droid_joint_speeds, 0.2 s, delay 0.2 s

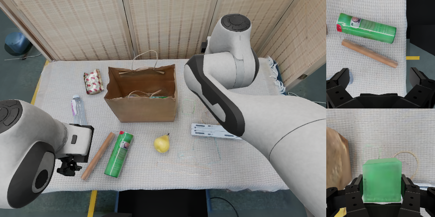R joints -7 13 15 -106 -5 124 -35, 633 -175 270, 10 -1 -99, 0 -100 1, 47. L joints 0 -42 0 -154 1 112 44, 325 253 308, 0 1 -100, -100 -1 0, 85. Camera 233 -19 903, 40 2 -91, 5 -100 0

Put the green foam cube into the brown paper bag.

[0.16, 0.03, 0.07, 0.23, -0.04, -0.19, 0.18, 0.91, 0.00, 0.00, 0.00, 0.00, 0.00, 0.00, 0.00, 0.00]
